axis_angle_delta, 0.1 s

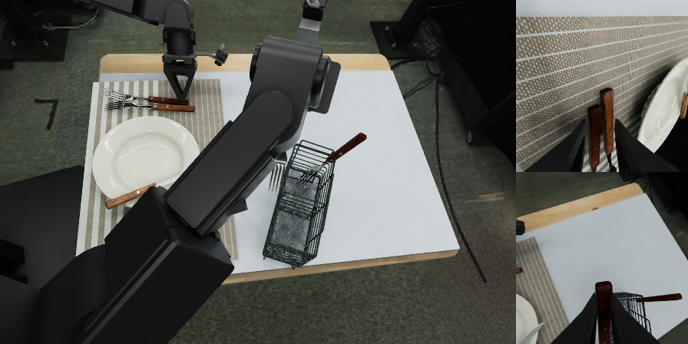R 633 -74 266, 48 40 -78, 76 -64 14, 13. L 489 150 30, -19 -58 -79, -28 -74 61, 28. Camera 403 -337 650, 26 35 -90, 92 -37 13

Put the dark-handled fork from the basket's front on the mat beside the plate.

right position: 0.0 -0.1 0.1; rotation: 0.27 -0.91 -0.30 0.3; gripper: 0.0
left position: 0.0 0.0 0.0; gripper: 2.8
